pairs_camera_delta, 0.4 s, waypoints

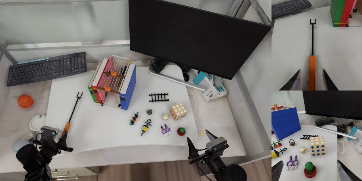R 254 186 748, -38 -75 54, 92 -27 27, 87. L -330 186 821, 19 -55 81, 98 19 -11, 38. Camera 851, 0 -49 -87

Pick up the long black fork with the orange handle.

R: position x=+0 y=+0 z=+0 | L: position x=+2 y=+9 z=+34 rotation rx=-0.6 ry=-0.2 rz=-0.7 grip=+1
